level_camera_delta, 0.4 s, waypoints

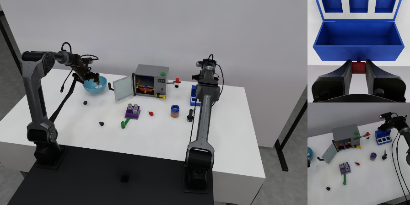R 291 786 1087, 7 88 47, -99 0 15, 20. L -359 734 1038, 11 89 45, -99 4 16, 86. Camera 888, 0 65 76, 100 0 0

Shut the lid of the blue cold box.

R499495493500500500496 L500500500500500500501
